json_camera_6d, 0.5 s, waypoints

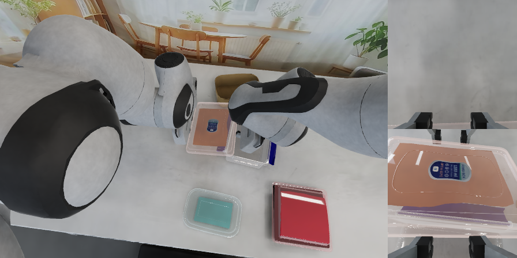R 145 -4 787, -39 38 84, 16 -87 47, 33. L -17 -18 816, 14 51 85, 15 -86 49, 35. Camera 768, 1 -49 -87
{"right": {"position": [0.145, -0.004, 0.787], "rotation": [-0.906, -0.316, -0.281, 0.158, -0.868, 0.470], "gripper": 0.033}, "left": {"position": [-0.017, -0.018, 0.816], "rotation": [-0.978, -0.061, 0.199, 0.154, -0.855, 0.495], "gripper": 0.035}}

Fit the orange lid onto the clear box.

{"right": {"position": [0.141, -0.001, 0.781], "rotation": [-0.899, -0.326, -0.291, 0.151, -0.857, 0.493], "gripper": 0.035}, "left": {"position": [-0.004, -0.022, 0.790], "rotation": [-0.975, -0.048, 0.216, 0.151, -0.859, 0.489], "gripper": 0.035}}
